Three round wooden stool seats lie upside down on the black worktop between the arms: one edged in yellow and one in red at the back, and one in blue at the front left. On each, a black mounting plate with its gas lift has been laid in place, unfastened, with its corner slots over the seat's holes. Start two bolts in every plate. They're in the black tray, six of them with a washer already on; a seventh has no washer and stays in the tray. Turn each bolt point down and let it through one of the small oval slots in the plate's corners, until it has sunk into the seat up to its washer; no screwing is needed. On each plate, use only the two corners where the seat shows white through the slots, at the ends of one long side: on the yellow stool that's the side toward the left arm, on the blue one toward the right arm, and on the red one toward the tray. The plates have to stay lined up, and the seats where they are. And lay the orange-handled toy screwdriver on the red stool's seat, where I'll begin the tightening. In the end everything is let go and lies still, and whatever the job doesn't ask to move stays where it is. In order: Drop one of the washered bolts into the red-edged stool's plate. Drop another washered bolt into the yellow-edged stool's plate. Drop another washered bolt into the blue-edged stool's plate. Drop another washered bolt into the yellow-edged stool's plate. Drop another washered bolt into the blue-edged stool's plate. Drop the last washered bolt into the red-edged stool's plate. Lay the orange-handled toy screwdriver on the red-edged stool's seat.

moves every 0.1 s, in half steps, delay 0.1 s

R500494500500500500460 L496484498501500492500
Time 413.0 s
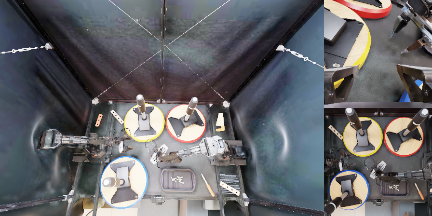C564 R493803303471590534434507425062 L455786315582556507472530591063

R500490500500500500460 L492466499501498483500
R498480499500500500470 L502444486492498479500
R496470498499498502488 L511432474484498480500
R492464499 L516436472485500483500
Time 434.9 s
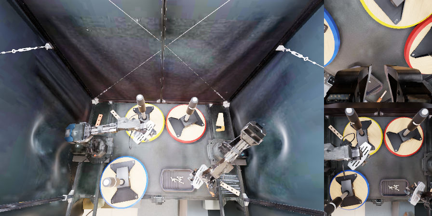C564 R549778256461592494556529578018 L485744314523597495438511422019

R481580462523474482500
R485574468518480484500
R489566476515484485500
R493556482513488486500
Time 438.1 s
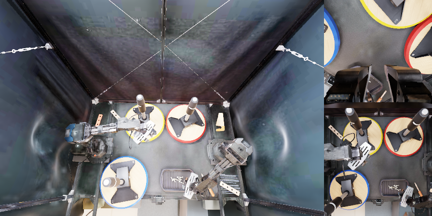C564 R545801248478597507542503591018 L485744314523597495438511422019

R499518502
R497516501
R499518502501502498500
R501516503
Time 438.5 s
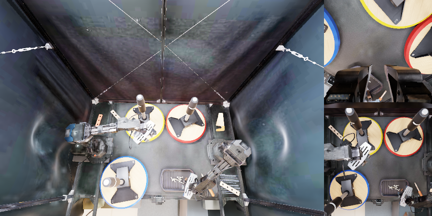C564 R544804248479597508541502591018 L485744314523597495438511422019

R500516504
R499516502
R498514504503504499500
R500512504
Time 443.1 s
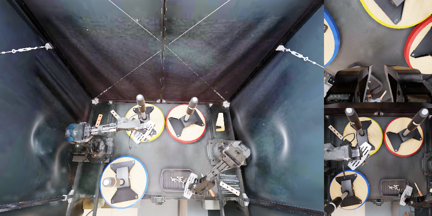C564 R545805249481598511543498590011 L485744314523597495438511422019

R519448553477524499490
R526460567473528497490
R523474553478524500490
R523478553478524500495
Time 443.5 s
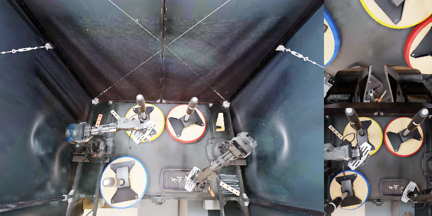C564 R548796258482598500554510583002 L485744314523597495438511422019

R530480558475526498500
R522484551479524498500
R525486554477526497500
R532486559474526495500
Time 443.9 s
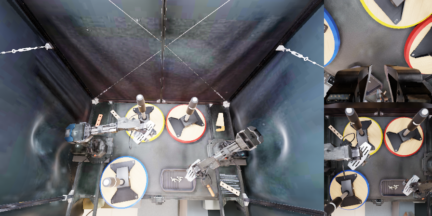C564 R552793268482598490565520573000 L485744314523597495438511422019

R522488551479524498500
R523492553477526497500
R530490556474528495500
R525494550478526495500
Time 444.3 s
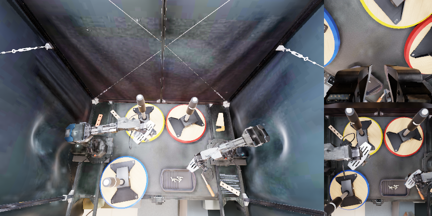C564 R556790277480596479574529561000 L485744314523597495438511422019

R524494551478528495500
R529492554474528495500
R524496547478524495500
R523494549476526496500
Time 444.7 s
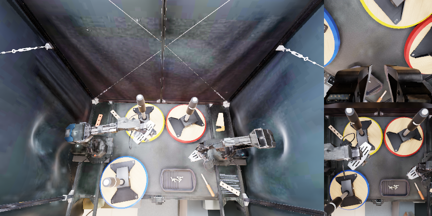C564 R560787290476592470584535542000 L485744314523597495438511422019

R530494552472526495500
R524496547476526494500
R524496547474528494500
R526494550470528494500
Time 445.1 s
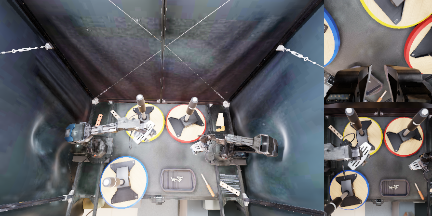C564 R564786297473589462588539528000 L485744314523597495438511422019

R523496544476524494500
R524496547474526495500
R526496550469526496500
R521498544474524495500
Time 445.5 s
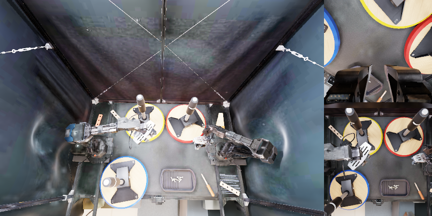C564 R568785307468584455591540510000 L485744314523597495438511422019

R518494549474526495500
R517490557470526498500
R514492549475524498500
R516492555475524498500
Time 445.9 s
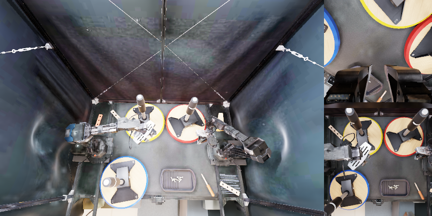C564 R573784316463577449592538489000 L485744314523597495438511422019

R518492560472526499500
R515492552478522500500
R518492555477524499500
R519494562472526499500
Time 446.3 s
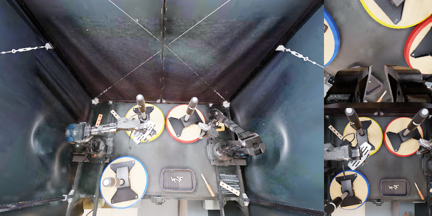C564 R576783325456571445590534472000 L485744314523597495438511422019

R517494553476522501500
R518494555476524501500
R521496563472526499500
R517498553477522499500
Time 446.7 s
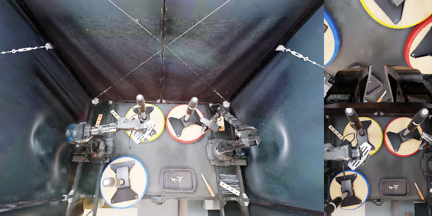C564 R579782335448563442585529456000 L485744314523597495438511422019

R518498555475524498500
R520500561472526499500
R517498553477524499500
R516500550480522500500
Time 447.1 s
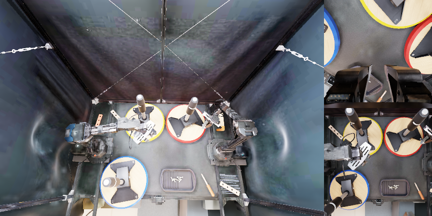C564 R583783345441556442578520440000 L485744314523597495438511422019

R511502546480520500500
R514504545480518500500
R511502540484516502500
R506500526488512502500
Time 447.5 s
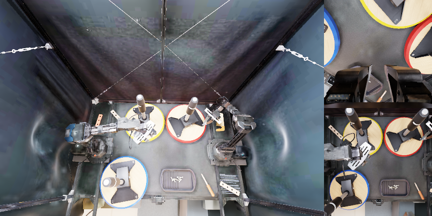C564 R586784352435551444571513431000 L485744314523597495438511422019

R503502519490510502500
R504506517491508501500
R504508517493508501500
R504508517493506501500
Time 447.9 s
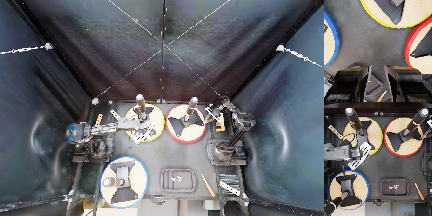C564 R587785356432549445567510427000 L485744314523597495438511422019

R502508516493506501500
R502508516493508501500
R502504512494506500500
R501502507496504500500
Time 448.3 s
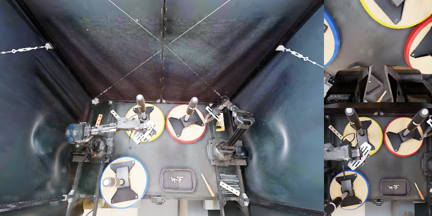C564 R588786358431547445565508425000 L485744314523597495438511422019

R500500506
R500498506
R500498504
R498498504
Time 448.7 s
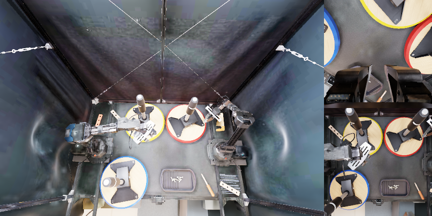C564 R588787358431547445565507424000 L485744314523597495438511422019

hold
hold
hold
hold
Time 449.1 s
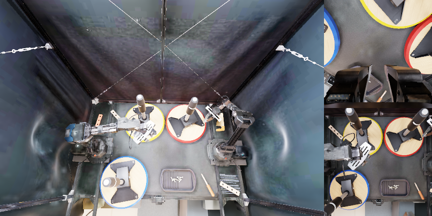C564 R588787358430546445564507424000 L485744314523597495438511422019

hold
R501500498500500500519
R500500500500500500519
R502500501500500500513
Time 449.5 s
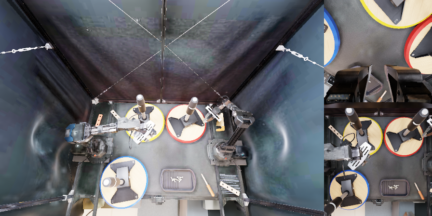C564 R588787359430546445564507424010 L485744314523597495438511422019

hold
hold
hold
hold
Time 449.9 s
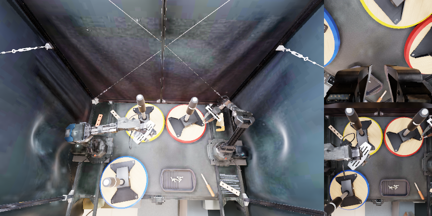C564 R588786359430546445564507424017 L485744314523597495438511422019

R504490500
R509478499
R515472485
R518472473
R517476464503498499500
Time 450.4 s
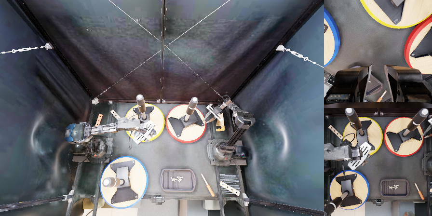C564 R590784358430546445564507423017 L485744314523597495438511422019

R512484471
R510490472
R508492471
R507494473
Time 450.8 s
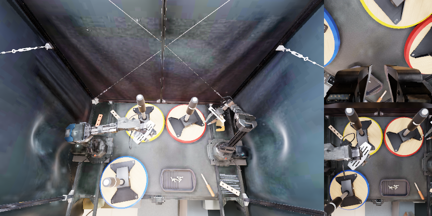C564 R592781354430546445564506423017 L485744314523597495438511422019

R508496475
R508496475
R508496477
R506496476501498498500
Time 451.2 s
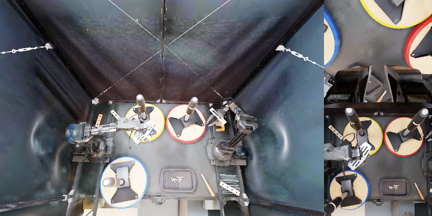C564 R593781351430546445564506423017 L485744314523597495438511422019

R503496484
R501498487
R499498491
R499500491
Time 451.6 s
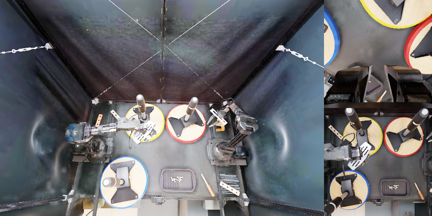C564 R594780349431547445564506424017 L485744314523597495438511422019

R499500491
R499500491
R499500493
R500500496
hold
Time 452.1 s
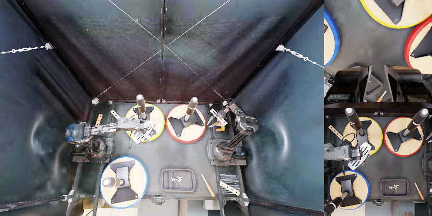C564 R594780348431547445565506424017 L485744314523597495438511422019

hold
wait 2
R503496503496506498500
R501490507492512494500
R502488510485522489500
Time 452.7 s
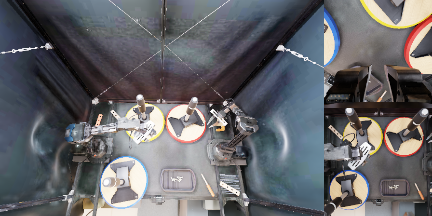C564 R594780348431547446564505423017 L485744314523597495438511422019

R500488511479530487500
R500492511476534485500
R499494513477534484500
R498498514477536484500
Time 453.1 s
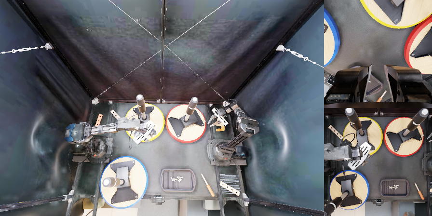C564 R595778350425547453546487412017 L485744314523597495438511422019

R497498512478536484500
R497498512478536484500
R499500513477536484500
R497500512477534484500
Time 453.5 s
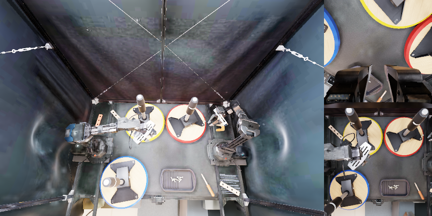C564 R595778352421550463524469408017 L485744314523597495438511422019

R497500512478534484500
R496500514478534484500
R498502514478536484500
R498502514478536484500
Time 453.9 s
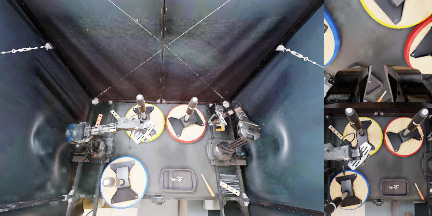C564 R594778354420554472500455411017 L485744314523597495438511422019

R497502512478536484500
R497502512478534484500
R499502513478534484500
R498504514478534484500
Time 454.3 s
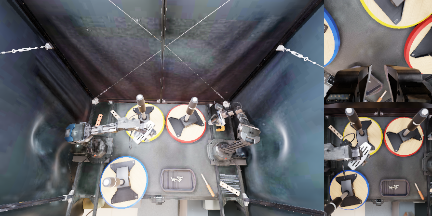C564 R594779355421559480479445419017 L485744314523597495438511422019

R497504512478536484500
R497504512478536484500
R496502514479534482500
R496502514479532482500
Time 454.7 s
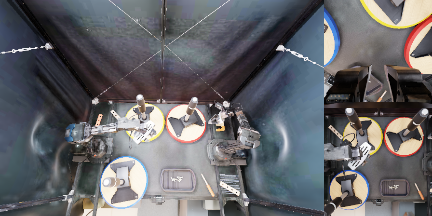C564 R595779357425565489455437436017 L485744314523597495438511422019

R495504511478530484500
R493506510478532484500
R493506512479532482500
R495506511479530482500
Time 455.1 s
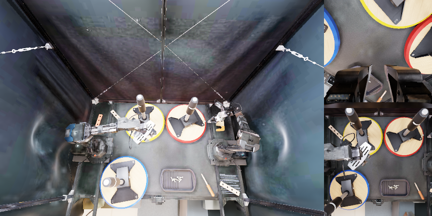C564 R595780358431572495435435461017 L485744314523597495438511422019

R496504514481530483500
R497506512479532482500
R496506514479532482500
R496506514479530482500
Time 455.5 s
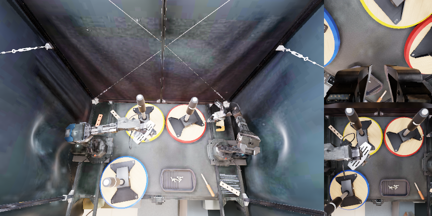C564 R595781359438578497423438483017 L485744314523597495438511422019

R496504514481530483500
R497502518482530481500
R497500523484530482500
R497500523484530482500
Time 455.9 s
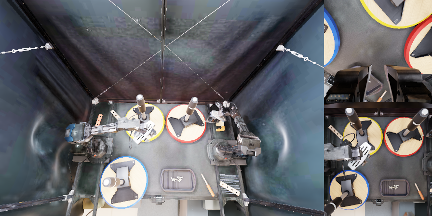C564 R594783359446584497416446510017 L485744314523597495438511422019

R497498523484530482500
R497500523482528481500
R497502523482530481500
R497506523482530481500
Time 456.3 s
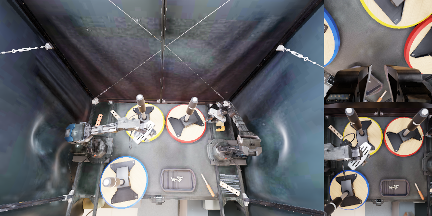C564 R595784361456590495416461537017 L485744314523597495438511422019

R497506523482530481500
R497506523482530481500
R495506522479530482500
R495508522479530482500
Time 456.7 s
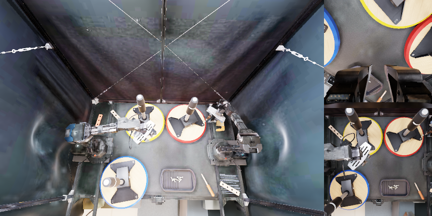C564 R595785362464593491422475557017 L485744314523597495438511422019

R495510522479530482500
R494512519485522485500
R495514517489516489500
R495510517494510493500
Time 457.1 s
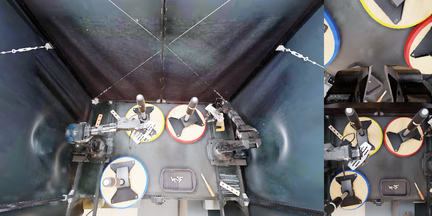C564 R595787363470594484432491573017 L485744314523597495438511422019

R496506516500504496500
R495502517
R494500515
R494500515
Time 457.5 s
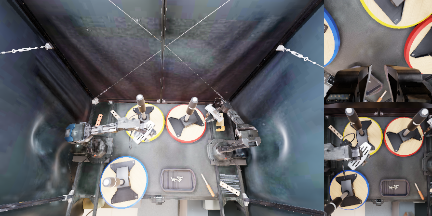C564 R595788363472594483434494575017 L485744314523597495438511422019

R494498515
R495500513
R495500511
R500500506
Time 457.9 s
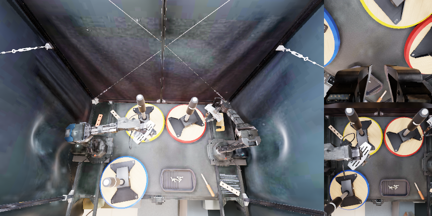C564 R594788364472595484434494575017 L485744314523597495438511422019

R498498504
hold
hold
hold
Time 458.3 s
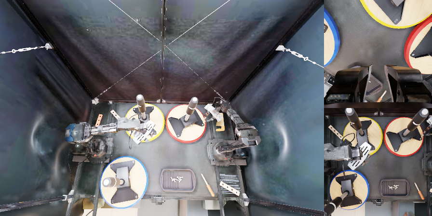C564 R594788365473595484434493575017 L485744314523597495438511422019

hold
R500512500496498500500
R498526499491498501500
R499522497494498500500
R499520497496496500500
R498518499
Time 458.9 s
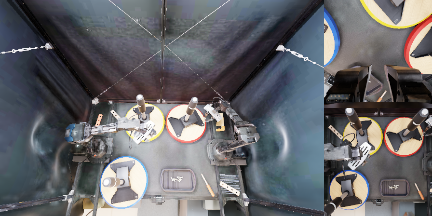C564 R594791365473594480434497575017 L485744314523597495438511422019

R500520500496496500500
R499516497
R499516497
R500516500497498501500
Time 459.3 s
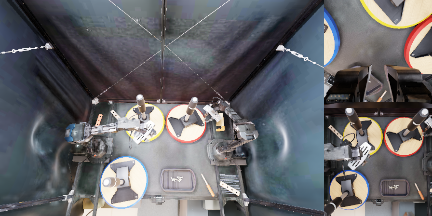C564 R594794365473594478433498574017 L485744314523597495438511422019

R499514497
R499510497
R501508498497498501500
R502506496
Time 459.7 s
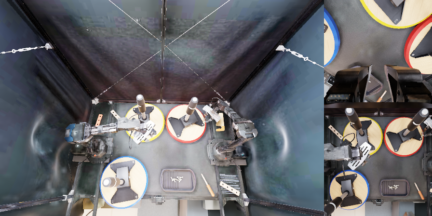C564 R594796365473594477432499574017 L485744314523597495438511422019

R500504496
hold
hold
R500500500500498500482
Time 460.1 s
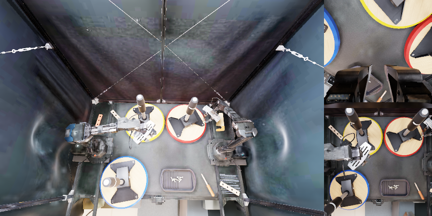C564 R594797365473593476432499573017 L485744314523597495438511422019

R501500498500498500482
R500498500500500500489
R501500498500500500489
R501500498500500500489
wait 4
R502492501
R501486498
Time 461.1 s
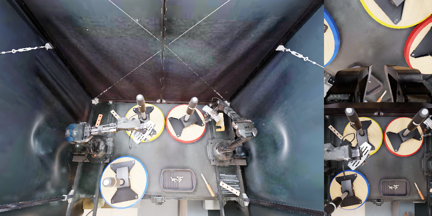C564 R594797365473593476432499573011 L485744314523597495438511422019

R500470500
R500456504
R500458506509494504490
R498466504516484509490
